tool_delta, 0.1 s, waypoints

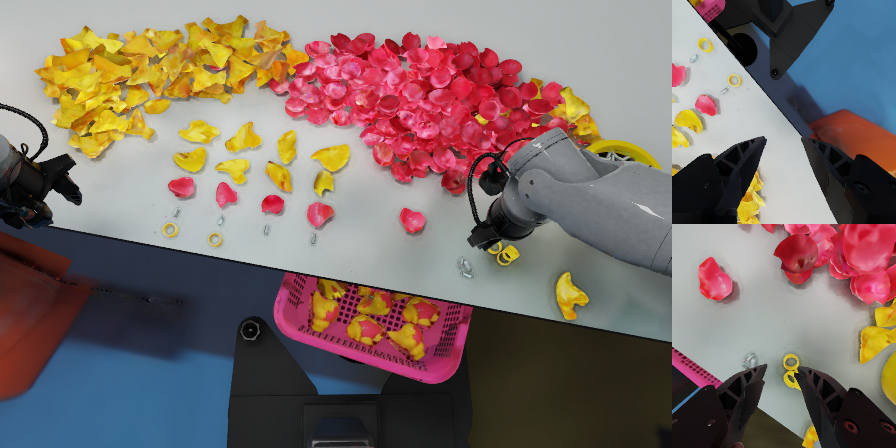R 265 795 238, -1 100 0, 87 1 49, 39. L -453 721 266, 0 100 0, -77 -1 -63, 43. Camera 853, -1 95 32, 100 1 0

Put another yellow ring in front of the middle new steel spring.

R491516499499499499499 L500500500500500500499
